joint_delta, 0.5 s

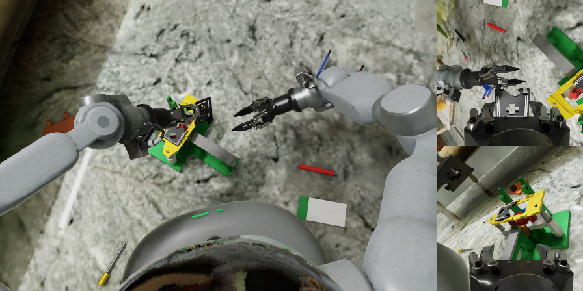R joints -2 56 -91 41 94 6 -69, 440 -123 167, -4 91 -42, 73 -26 -63, 72. L joints 1 -41 58 -103 48 -23 23, 435 -21 316, 19 -69 -70, 11 73 -68, 60. Camera 115 -5 1261, 24 -5 -97, -20 -98 0

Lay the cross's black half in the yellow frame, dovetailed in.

R499500500499500499500501 L498457516549616461525459
